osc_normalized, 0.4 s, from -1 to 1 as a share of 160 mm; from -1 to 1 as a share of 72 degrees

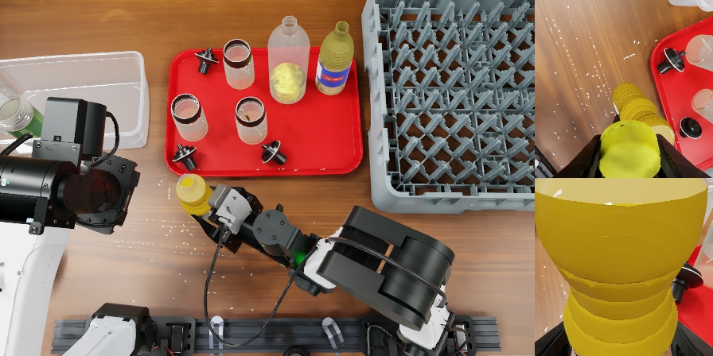R 232 131 80, 51 82 -25, 85 -52 1, 59. L 209 232 239, 26 -2 -97, 91 -32 25, 32. Camera 18 5 889, 31 1 -95, -1 -100 -2

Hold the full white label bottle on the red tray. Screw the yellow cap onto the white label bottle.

[0.000, 0.000, -0.017, 0.000, 0.000, 0.000, 0.61, 0.108, -0.521, -0.039, -0.012, 0.147, 0.078, 1.00]
